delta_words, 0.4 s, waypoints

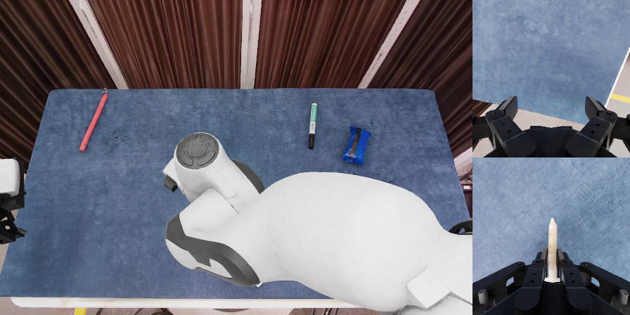R -59 811 222, 0 100 -1, 60 1 80, 11. L -461 722 187, -1 100 0, 25 0 -97, 85. Camera 884, 1 91 40, 100 -1 0

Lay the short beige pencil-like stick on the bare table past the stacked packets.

R left 71 down 3 near 69 tipaway 1 close 11 L right 0 close 1
